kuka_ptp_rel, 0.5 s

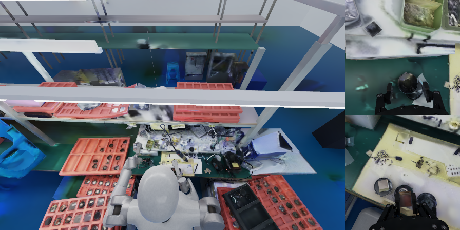R joints -25 5 -27 -124 -5 56 -1, 330 -32 68, 63 30 -72, 42 -91 -1, 19. L joints -1 27 6 -107 -84 66 47, 423 232 58, 45 -20 -87, 4 -97 24, 56. Camera -56 -49 1276, 65 3 -76, 3 -100 -1

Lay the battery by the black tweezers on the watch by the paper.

R: PTP_REL {A1 0.80, A2 2.26, A3 -0.38, A4 8.17, A5 4.03, A6 -12.63, A7 -2.58}
R: GRIP(10.3)
L: PTP_REL {A1 -2.36, A2 4.20, A3 8.56, A4 4.82, A5 2.89, A6 -8.03, A7 -5.26}
L: GRIP(54.7)
